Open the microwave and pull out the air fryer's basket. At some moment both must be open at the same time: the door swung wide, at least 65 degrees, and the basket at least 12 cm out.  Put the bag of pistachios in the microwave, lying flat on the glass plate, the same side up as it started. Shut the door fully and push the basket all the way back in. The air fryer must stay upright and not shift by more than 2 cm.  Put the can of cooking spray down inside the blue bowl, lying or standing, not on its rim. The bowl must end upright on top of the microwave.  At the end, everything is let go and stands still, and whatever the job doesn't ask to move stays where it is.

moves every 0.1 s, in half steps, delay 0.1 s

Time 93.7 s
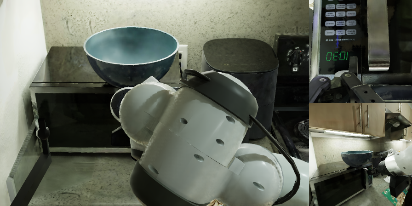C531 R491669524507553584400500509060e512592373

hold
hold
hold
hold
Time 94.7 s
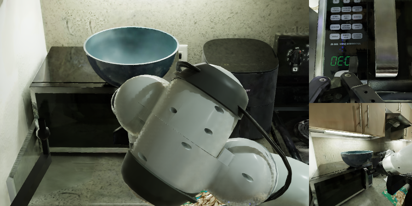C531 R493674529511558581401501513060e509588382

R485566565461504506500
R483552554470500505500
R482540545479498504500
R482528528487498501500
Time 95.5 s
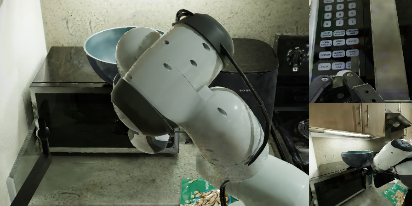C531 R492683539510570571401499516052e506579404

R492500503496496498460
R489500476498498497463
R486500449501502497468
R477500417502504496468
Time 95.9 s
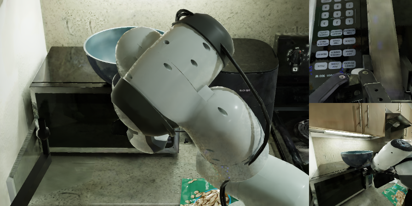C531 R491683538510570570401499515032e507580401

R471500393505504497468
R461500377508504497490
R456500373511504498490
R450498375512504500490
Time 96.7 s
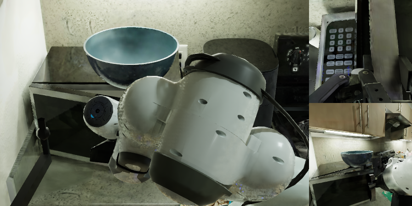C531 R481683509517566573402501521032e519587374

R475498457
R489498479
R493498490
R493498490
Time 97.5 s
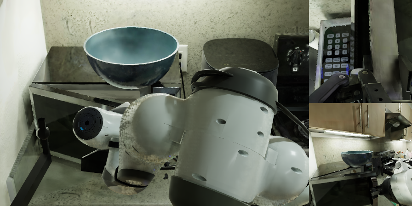C531 R478683504516565574402500521033e523589369

hold
hold
hold
hold
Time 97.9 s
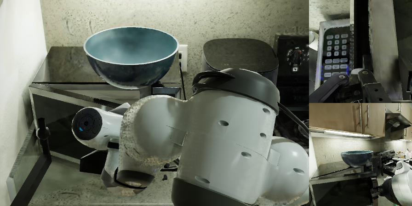C531 R478683503516565574402500521033e523589369

hold
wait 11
R503498501502500499520
R502500499503500501520
R496484483489504505520
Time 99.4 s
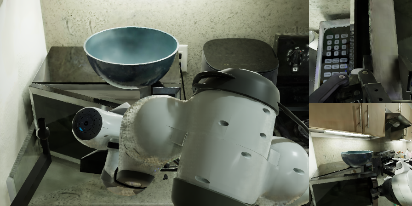C531 R478683503516565574402501520036e524589369

R492472465477510508514
R495468441459520517505
R495476422444528524500
R510496420436532534460
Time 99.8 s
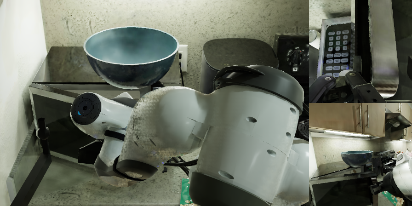C531 R478676500516570569403500522053e532587368

R523514425435536540460
R544524446440540543460
R558528460444542546461
R576516508458544549470
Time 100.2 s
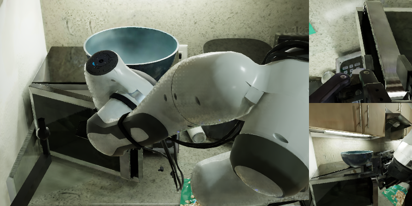C531 R481673492507588546408488537026e547581373

R590502547470544553480
R598486589481544555489
R598478615491544556500
R557502618493532552500
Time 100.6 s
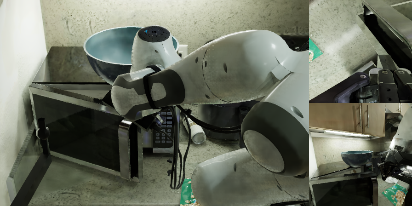C531 R492669500488593535422469554001e554578378

R513530613493520548500
R456566579488502536500
R415590550485490529500
R396588501482482521500
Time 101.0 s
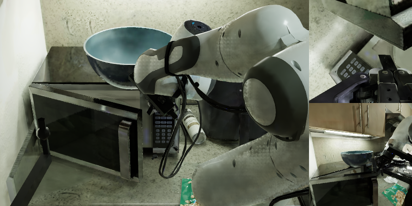C531 R493668516465586537434449555001e557572388

R500500500500500500500
R500500500500500500500
R501512497
R502524496493504500500
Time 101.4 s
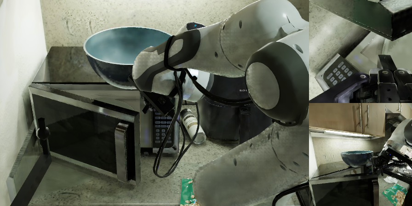C531 R493666517464584540431447550001e558571393

R504528495491506501500
R504528495491508501500
R504528495489508502500
R504528495489508502500
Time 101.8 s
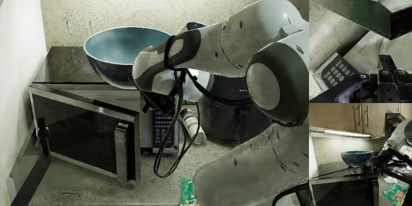C531 R493666517464584540431447549001e558571393

R502526496489508502500
R500520496491508501500
R498512497494506502500
R496504498
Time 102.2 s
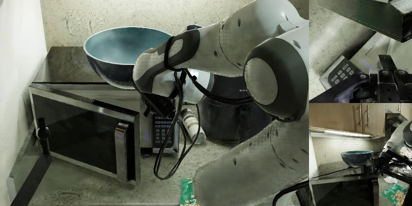C531 R494670517465586537432449553001e558570395

R497498499
R498494501
R499494503
R499494503
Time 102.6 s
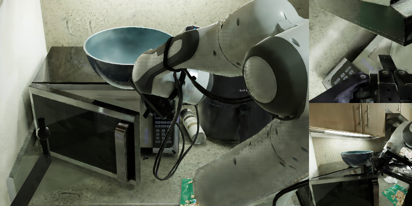C531 R494670517465586537433449554001e558570395

R480512499492496503500
R461532494483492506500
R454536487475492514500
R456534483470492517500
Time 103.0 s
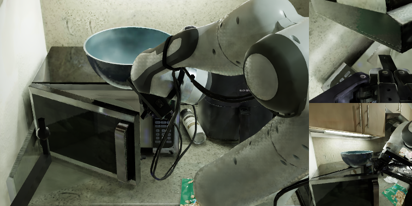C531 R490672515461586533435449556001e558569398

R464524481471492518500
R465514475473492520500
R455508456479486516500
R448506438484480513500
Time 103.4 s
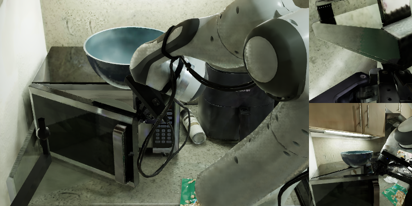C531 R485675512453586521439451562001e559567405

R433504415489470509500
R422504398492464510500
R408504383492460510500
R400506374492456510500
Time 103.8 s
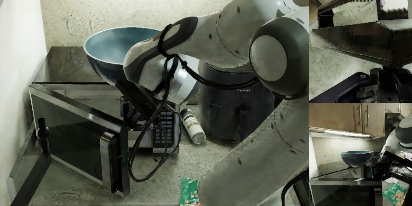C531 R473676500447584509433452557001e561567406

R387508373491452508500
R378510377493452507500
R368512392492452505500e444486550
R361514406489452505500
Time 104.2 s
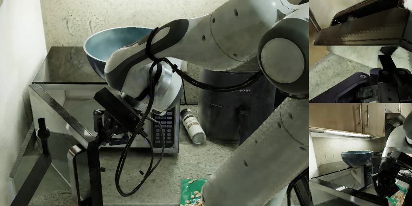C531 R456676481443582495424451543001e560567410

R370516432491456504500
R382518450491462504500
R419518474492472503500
R453514490494482502500
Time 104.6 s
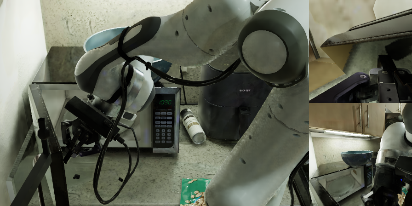C531 R440677471444581482419451532001e552565416

R477508498497488502500
R490502499499492503500
R496500498499494503500
R498498497499494503500
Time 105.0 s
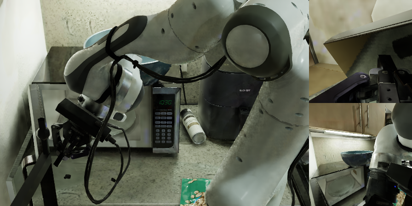C531 R436679471445581479418452530001e547565420

hold
hold
hold
hold
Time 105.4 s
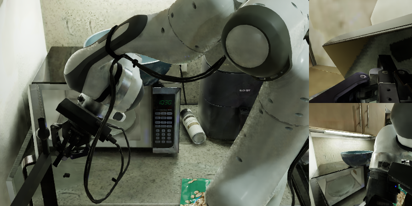C531 R436678471445580478417451528001e547565420

hold
hold
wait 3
R531500511
R562500522500498500500
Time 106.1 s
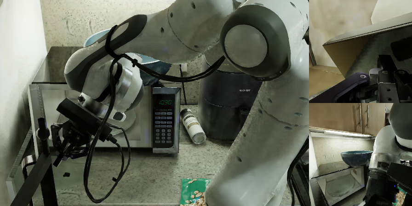C531 R436678471445580478417451528001e547565420

R611514524502484496540
R650524518506472491540
R670536502510456486540
R671544485514446484540
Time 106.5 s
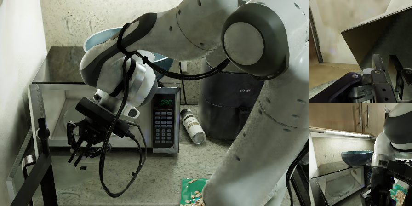C531 R452682476450582472413453518022e550565419

R665550475514440481540
R660552471516438480540
R657554475517436482540
R656554480517436482540
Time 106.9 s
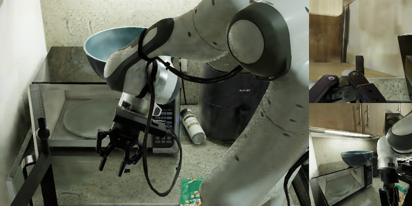C531 R475691474468588465408462487057e553565418

R654550496516434485531
R652548511517434486522
R648544530518434491514
R645544544518434491505
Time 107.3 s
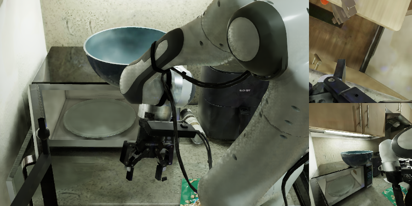C531 R497699475487593465416471454088e554565418

R641546552519432493500
R636548560519432493500
R632552565520432494500
R629554567520432494500
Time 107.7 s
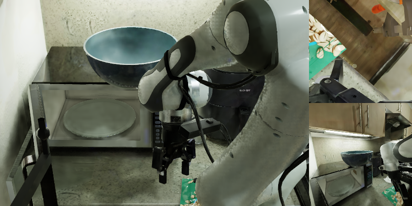C531 R518705484502595470435478427088e554565420

R632554565521432496500
R637554561521430496500
R642552544523434499500
R643548527524440504500
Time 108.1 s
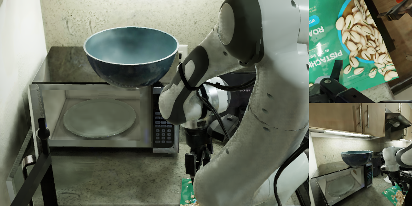C531 R540712493514597481462487408088e553565424

R626540507522450508500
R604530495518458510500
R558516494515472509500
R521506499512482507500
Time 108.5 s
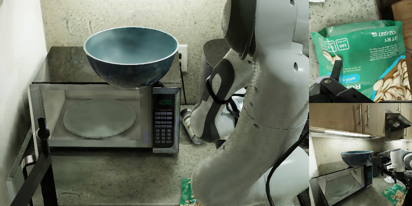C531 R560718493515598489481492402088e555565425

R495500503510488505500
R484498505509490503500
R484496505509492503500
R486498504508492505500
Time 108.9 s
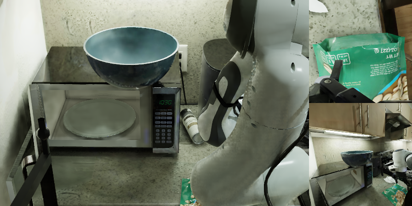C531 R561719494514599491484494401088e556565424

R487496501507494503500
R490496499505496504500
R493494500
R496496500
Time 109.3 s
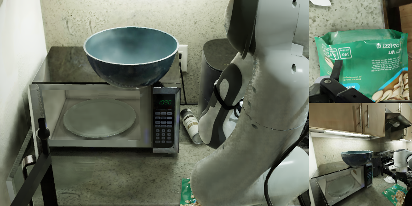C531 R560719494513599494487496401088e557565423

R498496501
hold
hold
hold
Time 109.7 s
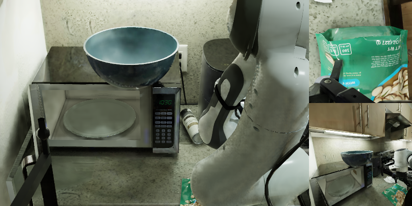C531 R559718494512599495487497401088e557565422

hold
R505514511501498497500
R511526524502496496500
R513544527502496496500
R516562528502498496500
R516564518
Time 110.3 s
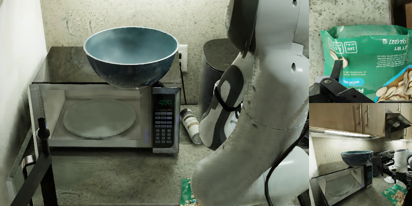C531 R559721496512599498491499400088e556566427

R516562511497502495500
R515556505495504496500
R513552499495506496500
R515544493494506494500
